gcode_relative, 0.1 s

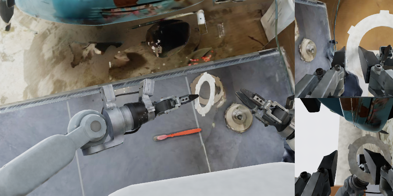R 277 -229 315, 70 71 10, 7 7 -100, 40. L 301 -121 236, 20 -94 -29, -8 -31 95, 19. Camera 114 31 1194, 21 -3 -98, -15 -99 0

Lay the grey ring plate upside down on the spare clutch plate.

T1 G91 G1 X0.3 Y1.5 Z1.0 A1.2 B0.3 C-0.1 S33.6
T2 G91 G1 X-1.5 Y-5.7 Z0.9 A-1.0 B0.4 C0.1 S0.0
